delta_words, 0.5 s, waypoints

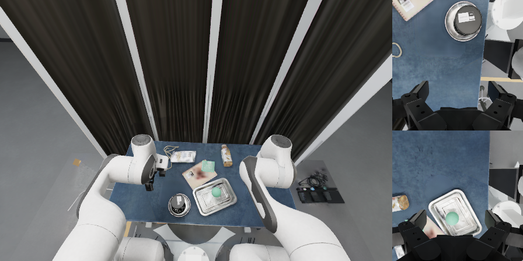R 295 803 360, -2 100 2, -12 1 -99, 85. L -210 838 365, -4 100 -5, 0 -5 -100, 85. Camera 1133, 1 77 64, 100 -1 0

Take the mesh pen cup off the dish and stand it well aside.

R right 118 down 1 near 36 cw 21 tipright 1 L right 76 down 133 near 41 tipnear 3 ccw 29 tipleft 5
